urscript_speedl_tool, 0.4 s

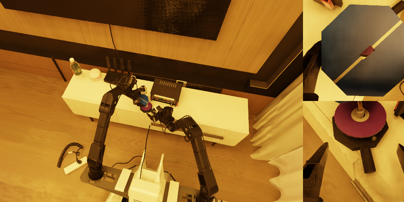R 19 1272 659, -56 46 69, 78 2 62, 80. L -60 1225 723, 56 82 9, 17 -1 -99, 89. Camera 1320, 1 86 51, 100 -1 0

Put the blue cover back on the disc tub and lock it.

speedl(in_tool([-0.028, 0.015, -0.017, 0.16, 0.10, -0.08]), a=5) # right
rq_move(174) # right
speedl(in_tool([0.024, 0.018, 0.041, -0.11, 0.01, 0.15]), a=5) # left
rq_move(134) # left
